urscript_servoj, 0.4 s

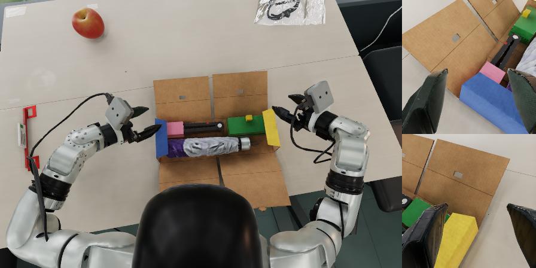R joints -29 -43 -17 -5 17 57 59, 341 -209 112, 66 56 -50, 58 -80 -14, 57. L joints -21 73 -13 -13 -62 27 -32, 303 130 102, 53 -74 -41, -77 -62 12, 57. Camera 76 3 671, 31 0 -95, 0 -100 0
servoj([-0.5103, -0.7482, -0.2986, -0.0839, 0.2886, 0.9907, 1.0250]) # right
rq_move(78) # right
servoj([-0.3640, 1.2673, -0.2276, -0.2315, -1.0788, 0.4733, -0.5565]) # left
rq_move(76) # left

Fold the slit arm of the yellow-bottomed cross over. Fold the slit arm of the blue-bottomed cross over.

servoj([-0.7861, -0.6706, -0.2390, 0.4094, 0.2655, 0.8971, 1.0108]) # right
rq_move(74) # right
servoj([-0.5430, 1.1130, -0.2752, 0.0975, -1.1017, 0.4933, -0.6382]) # left
rq_move(75) # left
